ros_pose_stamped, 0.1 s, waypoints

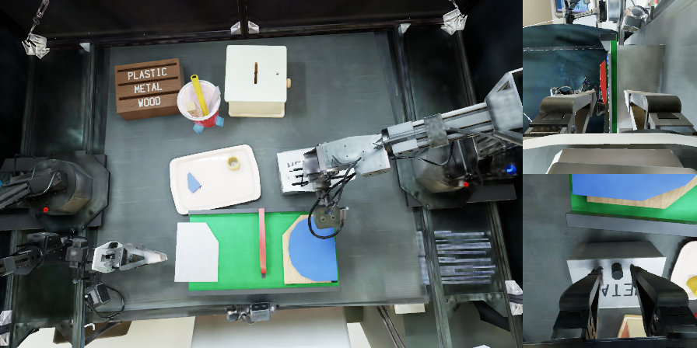R -25 -137 78, 0 0 -100, -9 100 0, 33. L -179 216 91, -17 -99 -1, 2 0 -100, 34. Camera -168 -18 852, 21 -1 -98, -6 -100 -1
right_pose: {position: {x: -0.0253, y: -0.1371, z: 0.0778}, orientation: {x: 0.044, y: -0.999, z: 0.001, w: 0.001}}
right_gripper: {position: 0.0326}
left_pose: {position: {x: -0.1792, y: 0.2157, z: 0.0907}, orientation: {x: -0.066, y: -0.707, z: 0.702, w: 0.053}}
left_gripper: {position: 0.0339}

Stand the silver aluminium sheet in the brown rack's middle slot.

right_pose: {position: {x: -0.0252, y: -0.1373, z: 0.0778}, orientation: {x: 0.047, y: -0.999, z: -0.003, w: -0.003}}
right_gripper: {position: 0.0337}
left_pose: {position: {x: -0.1766, y: 0.2172, z: 0.0893}, orientation: {x: -0.073, y: -0.706, z: 0.703, w: 0.047}}
left_gripper: {position: 0.0345}
